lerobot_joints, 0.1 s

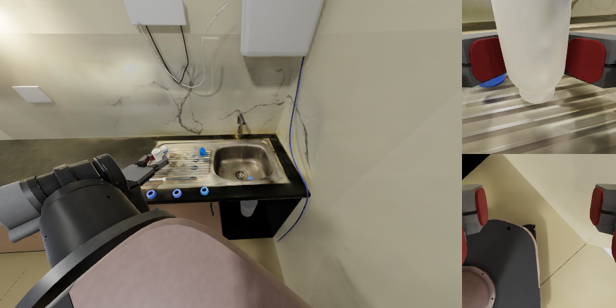R joints -143 107 -135 99 -68 -54 -125, 221 -259 -270, 41 -3 -91, -9 -100 -1, 106. L joints -79 -93 -4 -107 -82 73 69, 306 772 69, 90 38 -22, 39 -92 -2, 18. Torso joints 79. Base. Head 35 42. Camera 63 43 645, 61 43 -67, 58 -81 0
{"right_j1.pos": -142.6, "right_j2.pos": 106.9, "right_j3.pos": -134.7, "right_j4.pos": 98.8, "right_j5.pos": -68.0, "right_j6.pos": -54.2, "right_j7.pos": -124.8, "right_grip.pos": 100, "left_j1.pos": -79.4, "left_j2.pos": -92.6, "left_j3.pos": -3.9, "left_j4.pos": -106.6, "left_j5.pos": -82.3, "left_j6.pos": 72.9, "left_j7.pos": 69.1, "left_grip.pos": 17, "t1.pos": 78.7, "forward.pos": 0.0, "left.pos": 0.0, "turn_left.pos": 0.0, "pan.pos": 34.9, "tilt.pos": 42.0}

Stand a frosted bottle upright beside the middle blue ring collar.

{"right_j1.pos": -142.6, "right_j2.pos": 106.9, "right_j3.pos": -134.7, "right_j4.pos": 98.8, "right_j5.pos": -68.0, "right_j6.pos": -54.2, "right_j7.pos": -124.8, "right_grip.pos": 100, "left_j1.pos": -79.1, "left_j2.pos": -92.3, "left_j3.pos": -4.2, "left_j4.pos": -111.0, "left_j5.pos": -81.4, "left_j6.pos": 73.8, "left_j7.pos": 64.6, "left_grip.pos": 5, "t1.pos": 78.7, "forward.pos": 0.0, "left.pos": 0.0, "turn_left.pos": 0.0, "pan.pos": 34.9, "tilt.pos": 41.9}
